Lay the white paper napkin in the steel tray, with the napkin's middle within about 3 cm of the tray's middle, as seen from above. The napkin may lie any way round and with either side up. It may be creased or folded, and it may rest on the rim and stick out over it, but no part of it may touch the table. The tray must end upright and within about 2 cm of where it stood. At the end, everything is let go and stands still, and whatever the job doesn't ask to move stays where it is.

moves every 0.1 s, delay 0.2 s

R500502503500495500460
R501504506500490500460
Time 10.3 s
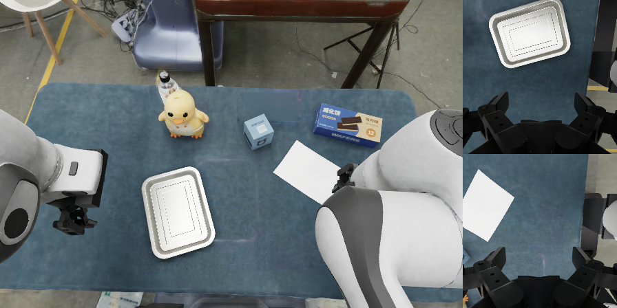C566 R554645279498600497497497400085e552559164 L429644285503600502502502400085e427559166

R501508511500482500463
R502512516500477500473
R503515519500473500483
R504516520500471500493
R504517521500470500500
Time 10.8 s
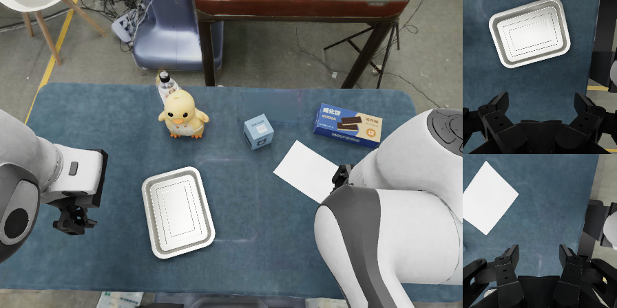C566 R554646281498600498512498401049e553558165 L429644285503600502502502400085e427559166

R504517521500470499500
R504517521500470499500
R504517521500470499500
R504517520500470499500
R504517520500470499500
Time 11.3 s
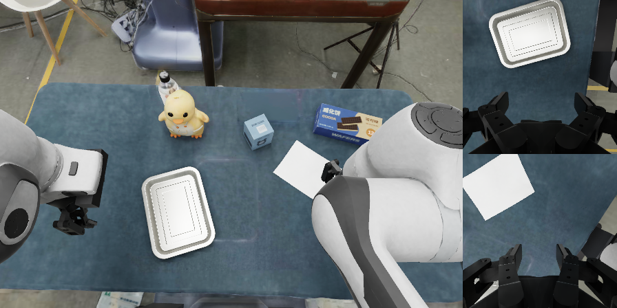C566 R554651287498600498546499411045e556555173 L429644285503600502502502400085e427559166

R504518520500470499500
R504518520500470499500
R504519519500470499500
R504519519500470499500
R504520519500470499500
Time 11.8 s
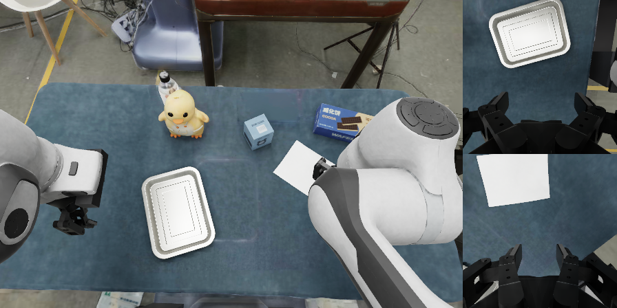C566 R555656293498600498576500435045e559553181 L429644285503600502502502400085e427559166

R504520519500470499500
R504520518500470499500
R504520518500470499500
R504520518500470499500
R504521517500470499500
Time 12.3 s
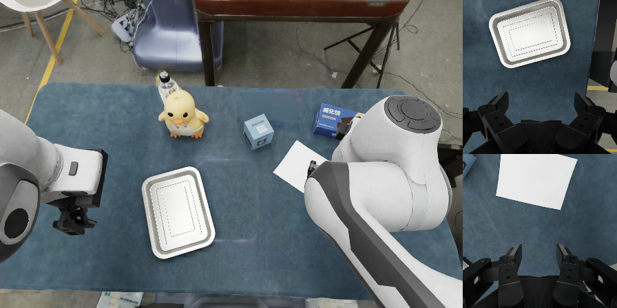C566 R555662297498600498594501466045e560551189 L429644285503600502502502400085e427559166

R504521517500470498500
R504522517501470498500
R504522516501470498500
R504522516501470499500
R504523515500470499500
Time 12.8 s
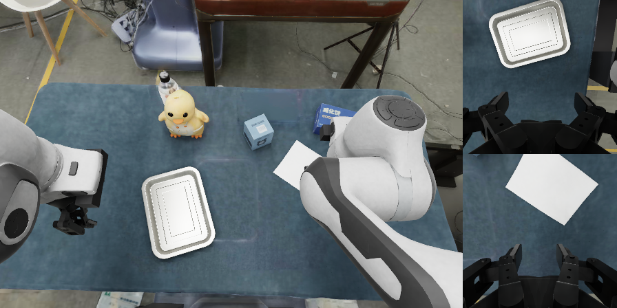C566 R556668302499600499600501501045e560551197 L429644285503600502502502400085e427559166

R504523515500470499500
R504523515500470499500
R503523515500470499500
R502524514500471500500
R501524514500471500500
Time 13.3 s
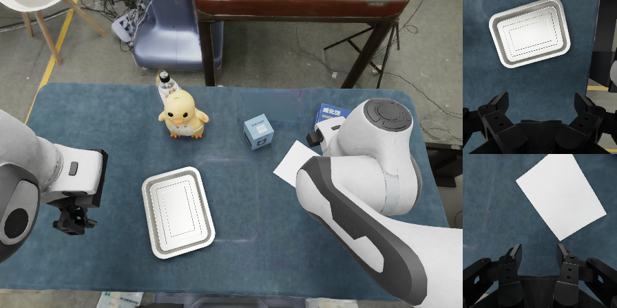C566 R557675305500600499593501537045e558551205 L429644285503600502502502400085e427559166

R500523513501473500500
R500521512501475500500
R500519510500479501500
R500517509500482501500
R501515508500484501500
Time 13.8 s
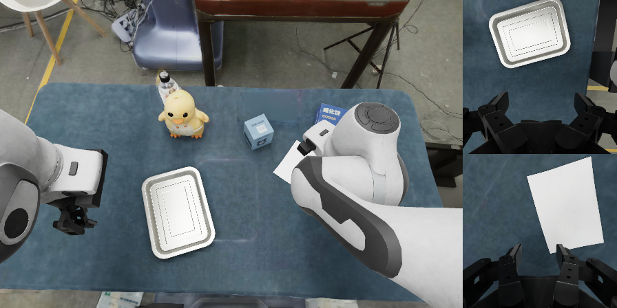C566 R557681308500600500576500565045e556551212 L429644285503600502502502400085e427559166

R501514508501485500500
R500513507501486500500
R500513507500488500500
R499510506500491501500
R500508505500495501500
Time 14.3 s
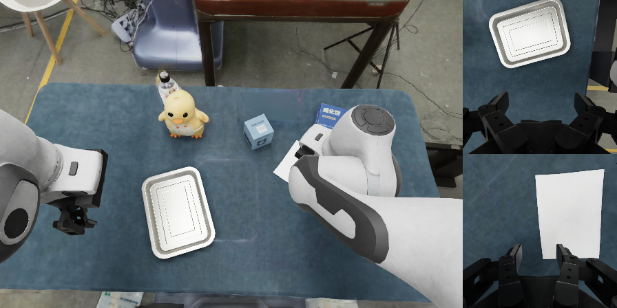C566 R558685310500600500564500577045e555552215 L429644285503600502502502400085e427559166

R500506505500497500500
R500505505
R500505504
R500505504
R500505503
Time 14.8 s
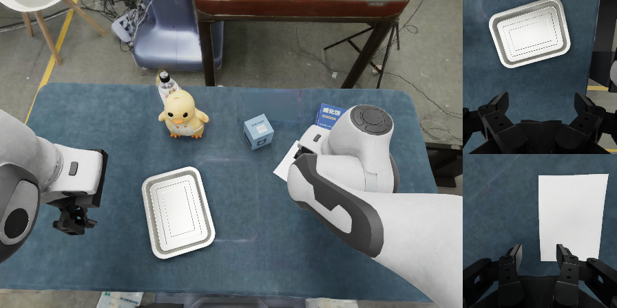C566 R557686310500600499561501579045e555552217 L429644285503600502502502400085e427559166

R500504502
R500502501
hold
hold
hold
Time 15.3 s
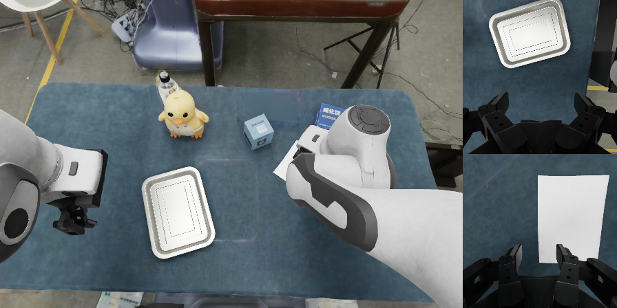C566 R558687311500600499560501580045e553553219 L429644285503600502502502400085e427559166

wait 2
R496514501
R493528502
R491543503
R493540501
R495543499
R496540500
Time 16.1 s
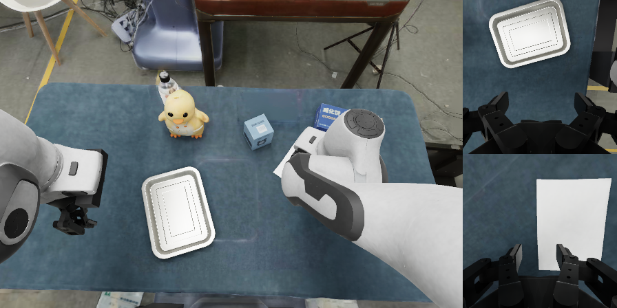C566 R556694312499600500560501580045e551555225 L429644285503600502502502400085e427559166

R496537501
R497533501
R498528502
R500521503
R500517503
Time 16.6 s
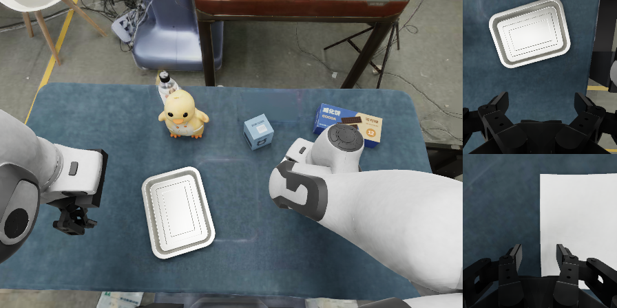C566 R554706312500600500560500580045e546559235 L429644285503600502502502400085e427559166

R500514503
R500513502
R499513502
R499513502
R499513502
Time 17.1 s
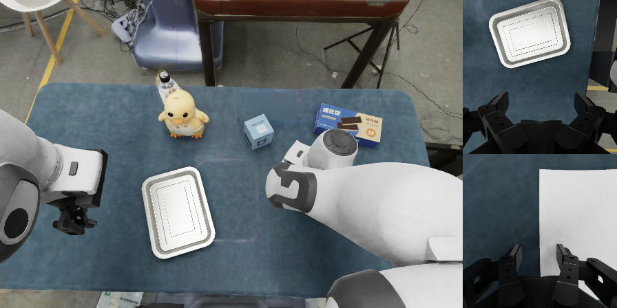C566 R554712312500600500560500580045e544562240 L429644285503600502502502400085e427559166

R499510502
R499507501
R499504501
R498503501
R498502501
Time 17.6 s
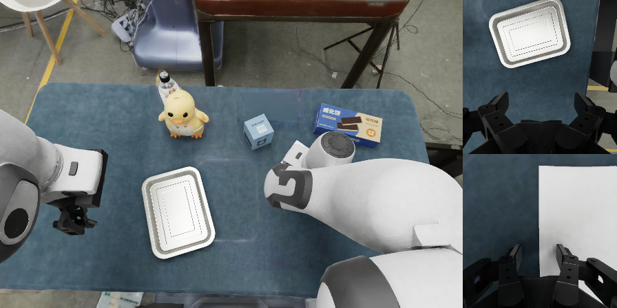C566 R555715312500600499560500580045e544563242 L429644285503600502502502400085e427559166

R498502501
R499502501
hold
hold
hold
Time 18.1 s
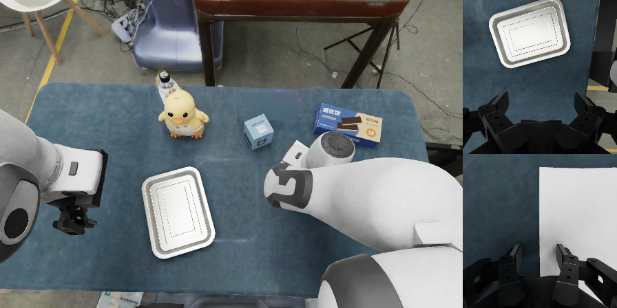C566 R554715312500600499560501580045e544563243 L429644285503600502502502400085e427559166

hold
hold
R500500500500500500460
R500500500500500500460
R500500499500500500460
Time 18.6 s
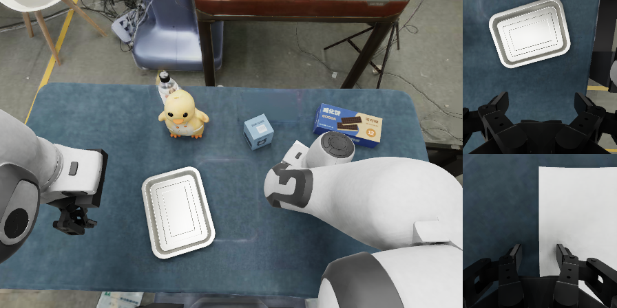C566 R554715312500600500560501580043e544563243 L429644285503600502502502400085e427559166

R499501497500500500468
R499502495499500500478
R500503494499500500487
R500502495499500500491
R500502495499500500491
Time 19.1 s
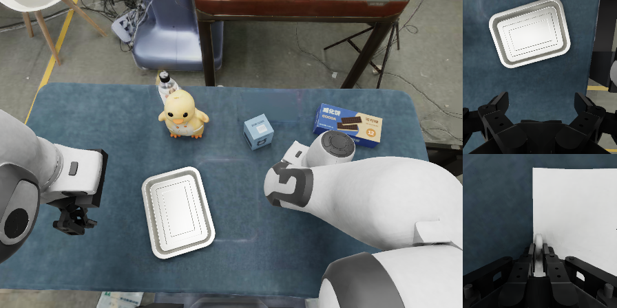C566 R554715314500600501560500580009e544563243 L429644285503600502502502400085e427559166

R500502495499500500491
R500502495
R500502495
R500502495
R500502495
R500497495
R500492495
R500478495
R500465495
R499445497
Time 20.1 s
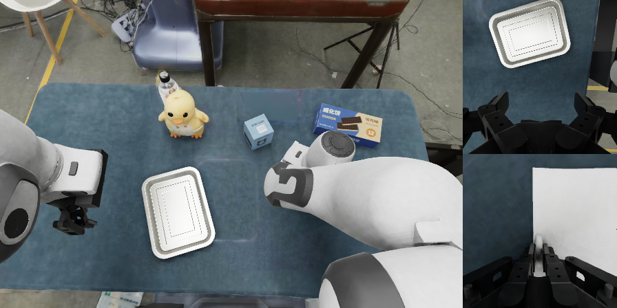C566 R554714313500600500560500580009e545562241 L429644285503600502502502400085e427559166

R497427500
R493415500
R491411498
R485412495502503501491
R480416493501503500491
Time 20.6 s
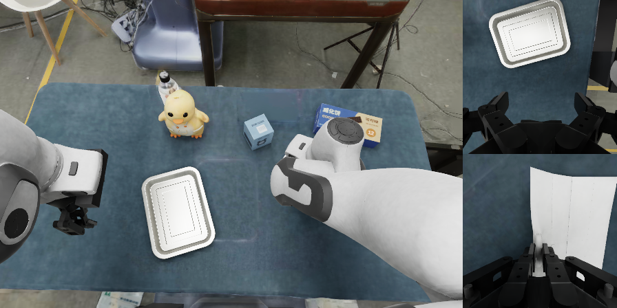C566 R553697313500600498558501581009e549556229 L429644285503600502502502400085e427559166

R475428492
R472438493
R480456496501502498491
R491471499501502498491
R501482501501503497491
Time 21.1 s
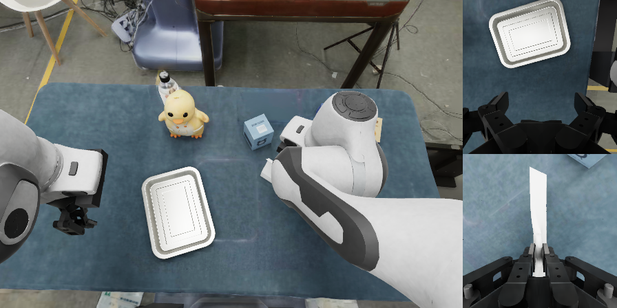C566 R543675311497600499558503581009e555551212 L429644285503600502502502400085e427559166

R506487502501503497491
R506488502501503497491
R506488502501503497491
R505488502500502498491
R503489502
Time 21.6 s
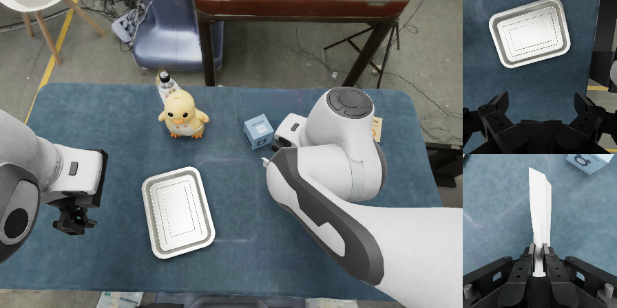C566 R542673310499600499559501581009e555551209 L429644285503600502502502400085e427559166

R502493501
R501497501
hold
R499502500
R498502500
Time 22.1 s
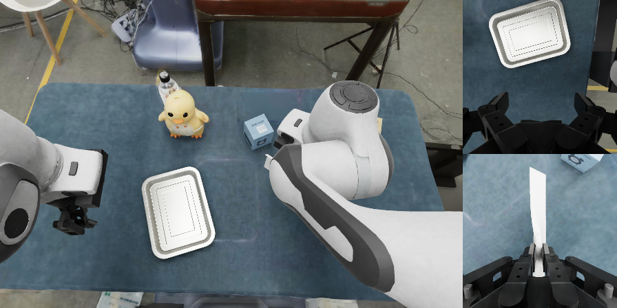C566 R544670311499600500560501580009e556551207 L429644285503600502502502400085e427559166

R499502500
R500502500
R500502500
R501502500
R500502500
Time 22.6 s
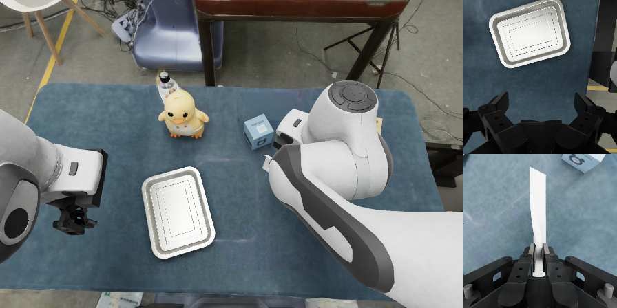C566 R543670311499600500560501580009e556551207 L429644285503600502502502400085e427559166

R500502500
R500502500
hold
R485502499501505500491 L488500500500496500500
R471503498501510500491 L477500499500492500500
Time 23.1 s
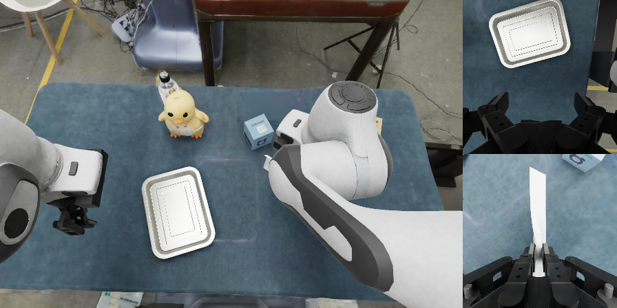C566 R543670311500600499560501580009e556551207 L429644285503600502502502400085e427559166

R457503496501514500491 L465500498500488500500
R449505496501515500491 L458500497500485500500
R447505496501516501491 L456500495500485501500
R458505498501513501491 L465500496500488502500
R459504501501514502491 L466500494500488502500
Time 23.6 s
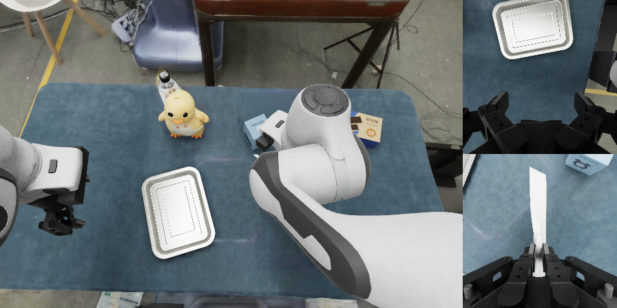C566 R532671309501600499570500572009e554551208 L420644284504600502512502401085e428559166

R457503503502516502491 L465500493500487502500
R451502504502517503491 L461500491500485502500
R457502505502514503491 L467499492500488502500
R455503504502514503491 L470499491500489502500
R454504504502515503491 L473499491500489502500
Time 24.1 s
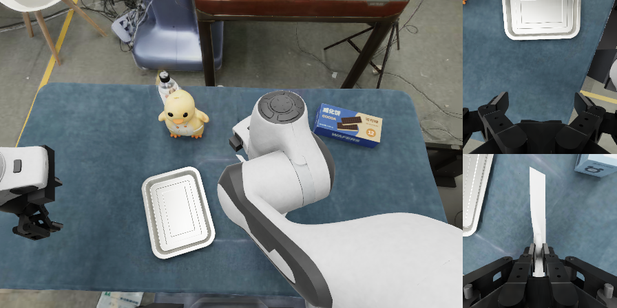C566 R516672306502600499582499557009e550551210 L407645282504600502529501404085e431559166

R450505503502517503491 L472499490500489502500
R456504503501514503491 L476498491500491502500
R455506501501514502491 L479498492500492502500
R454507499501514502491 L483498493500493502500
R450507496501516503491 L484498493500493502500
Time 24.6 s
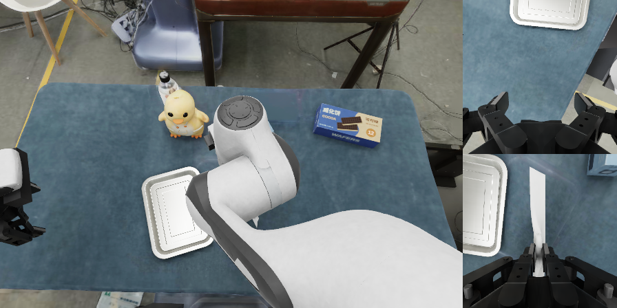C566 R501673305502600499590499543009e546552213 L398645280503600503539501408085e433559166

R457506497501513503491 L486498494500495502500
R456507496501509503491 L489498495500496502500
R455508496501505503491 L493498496500497502500
R450510495501503503491 L495498497
R457509496501502503491 L495498497
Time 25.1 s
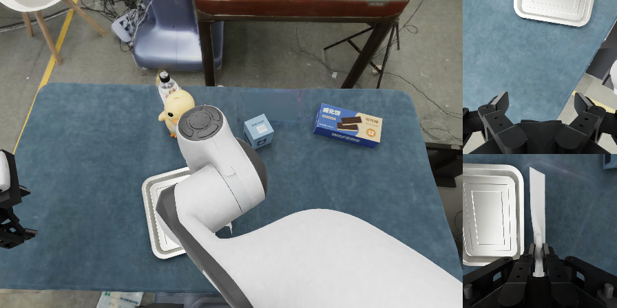C566 R488675302502600499595498531009e542553216 L395645278503600503543501410085e434559166

R456512495501502503491 L495498497
R456515496501502503491 L496499497
R453518495501501503491 L498499498
R459516497501501503491 L499500498
R461522497501501503491
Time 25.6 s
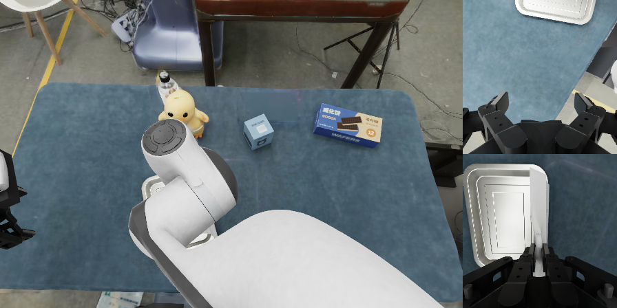C566 R473680297502600499596498530009e536555220 L394644278501600503544502410085e434560166

R462527498501501503491 L501501498
R461532498501501503491 L501502498
R467528500 L501502498
R466530500 L501502498
R466531500 L501501498
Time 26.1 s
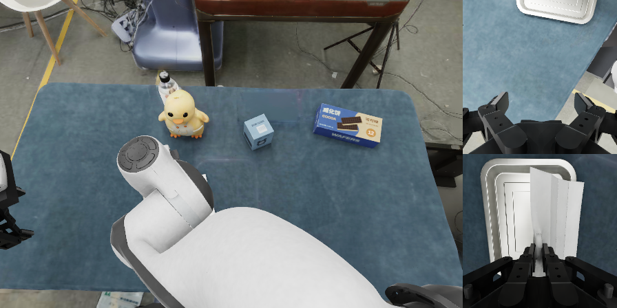C566 R461689293501600499596499529009e528559226 L394644278501600503545502410085e434560165

R465532500
R466531500
R469528501
R473523502
R477518504
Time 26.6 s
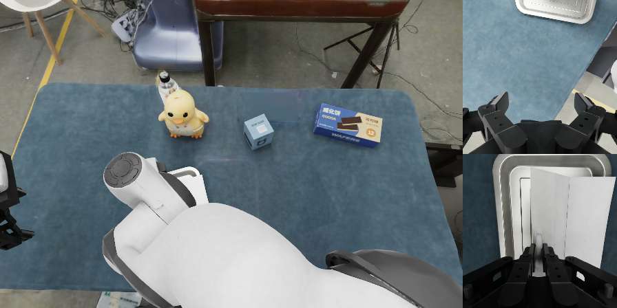C566 R452700290501600499596499529009e521564231 L394644278501600503544502410085e434560165

R481513505
R483510505502501502491
R485508504502501502491
R485508504502500503491
R485508504502500503491
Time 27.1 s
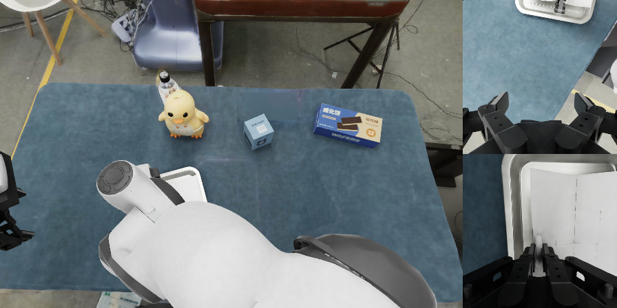C566 R447705290502600499596499529009e516568235 L394644277501600503544502410085e434560165

R486508504502500503491
R487507504
R488505504
R490502505
R491501505
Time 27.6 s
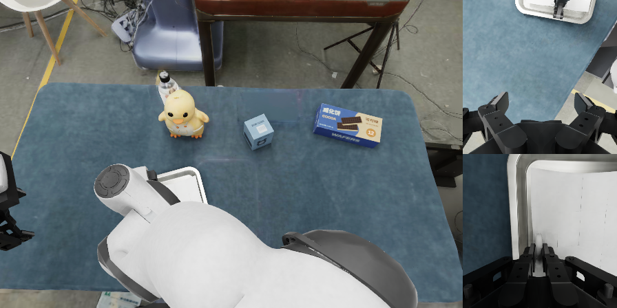C566 R445708289502600499596499529009e514570236 L394644277501600503544502410085e434560165

R492500505
R492500505
R494500504
R496500502
R498500501
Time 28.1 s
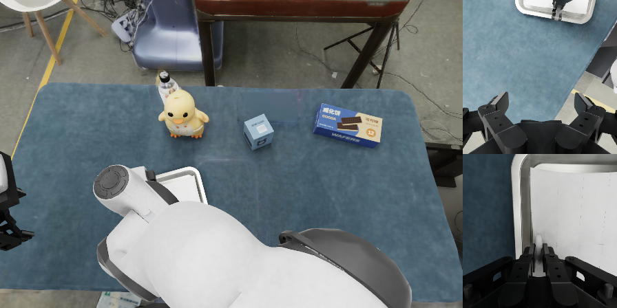C566 R443708290500600500596500529009e514570236 L394644277501600503544502410085e434560165

hold
hold
hold
hold
R501499500500500500540
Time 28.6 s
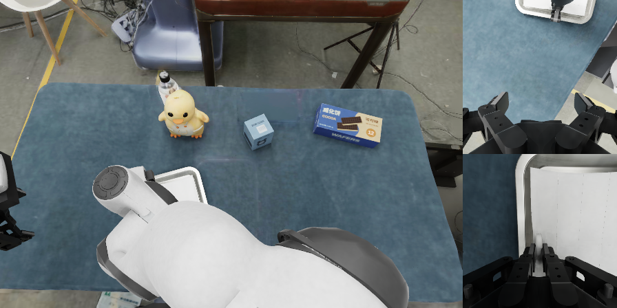C566 R443708290499600500596501529009e514570236 L394644277501600503544502410085e434560165

R500499500500500500540
R500498499500500500540
R500497499500500500540
R500491500500500500540
R501485500500500500540
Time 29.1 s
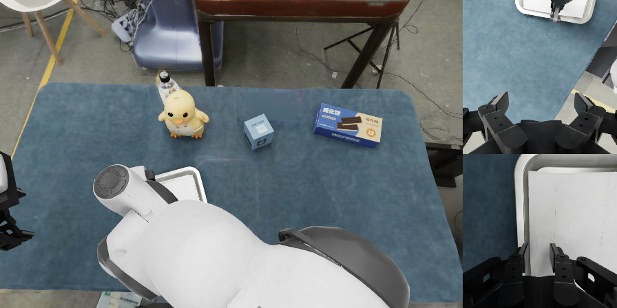C566 R443708290499600500596501529038e514570236 L394644277501600503544502410085e434560165

R502468500500500499537
R503452498499500499528
R505434497499500498519
R507422495499500498510
R508423493
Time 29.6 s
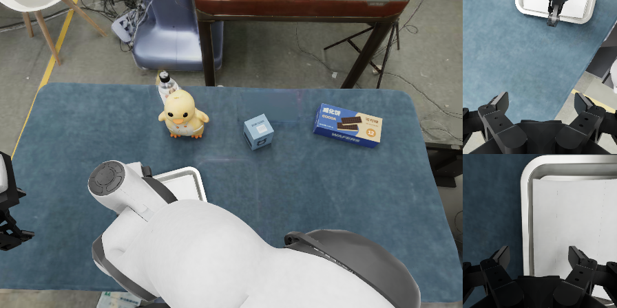C566 R441700292498600502596501529084e517567234 L394644277501600503544502410085e434560165

R508430491
R508453489497500499500
R508474489496500499500
R507490489496500499500
R506498489495500499500
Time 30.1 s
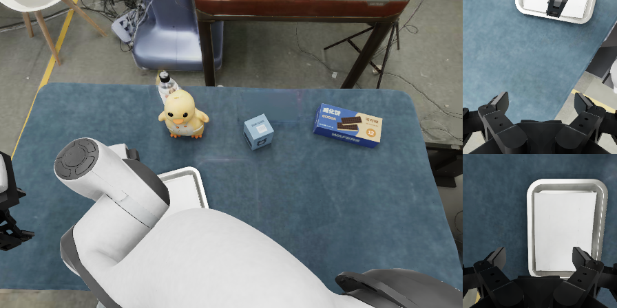C566 R441677293499600504596500529085e524560226 L394644277501600503544502410085e434560165

R506499489495500499500
R505499489495500499500
R504499491497499500500
R503498494
R502497497
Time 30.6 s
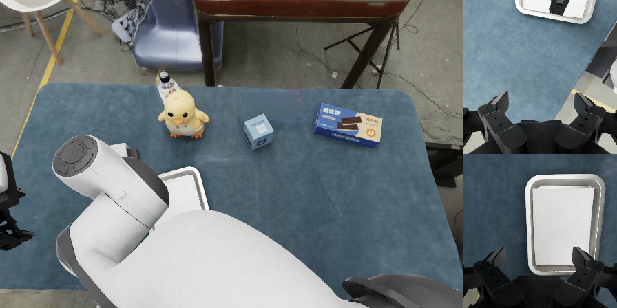C566 R442678291500600501596500527085e525560225 L394644277501600503544502410085e434560165

R503497498
R503497498
R503498499
R502499499
hold
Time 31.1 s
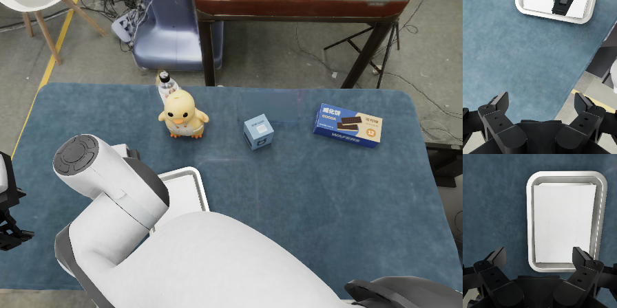C566 R443677290499600500596501529085e525559225 L394644277501600503544502410085e434560165

hold
hold
R499501502
R499501502
R499501502
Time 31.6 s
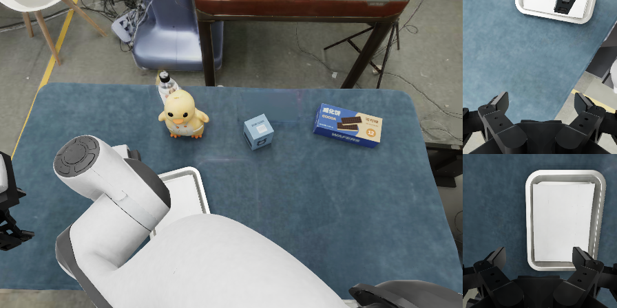C566 R443677290499600500596501529085e526559224 L394644277501600503544502410085e434560165

R499501502
R499501502
R499501502
R499501501
R498501501
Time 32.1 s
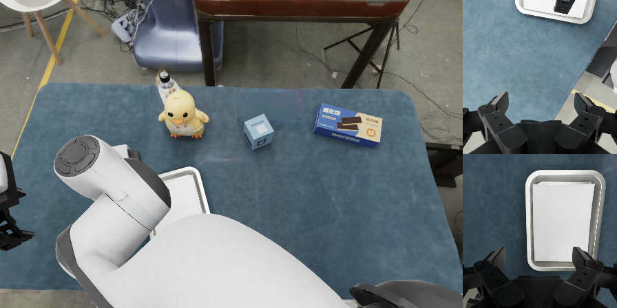C566 R443677290499600500596501529085e526559224 L394644277501600503544502410085e434560165

R498501501
R498501501
R498501501
R498501501
R498501501
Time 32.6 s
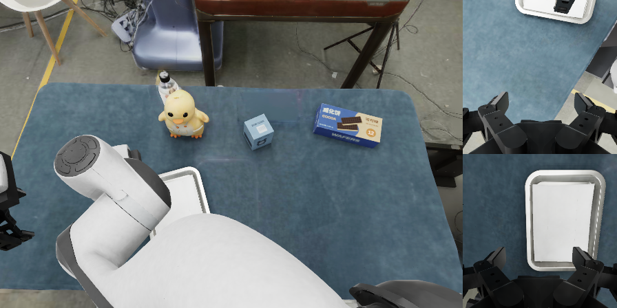C566 R443677290499600500596500529085e526559224 L394644277501600503544502410085e434560165

R498501501
R498501501
R498501501
done
